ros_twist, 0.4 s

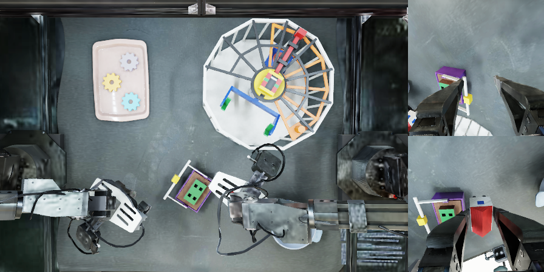R -44 -83 126, 0 1 -100, -54 -84 -1, 30. L -76 155 97, -22 -32 -92, 51 77 -39, 44. Camera 113 0 897, -3 -1 -100, 0 -100 1

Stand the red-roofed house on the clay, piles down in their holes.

right_twist: {linear: {x: -0.016, y: 0.110, z: -0.012}, angular: {x: -0.02, y: 0.00, z: -0.02}}
right_gripper: {position: 0.020}
left_twist: {linear: {x: 0.001, y: 0.000, z: 0.000}, angular: {x: 0.00, y: 0.00, z: 0.00}}
left_gripper: {position: 0.044}
